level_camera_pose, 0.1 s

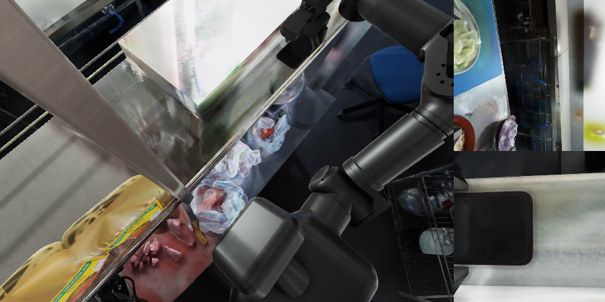R 231 606 551, 0 100 0, -75 0 66, 81. L -443 891 -37, -55 28 79, 82 1 57, 107. Camera 1108, 0 95 32, 100 0 0
R558651388500600500425500566081 L389723241445528579582501557107

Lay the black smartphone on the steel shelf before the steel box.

R558650388500600500425500567080
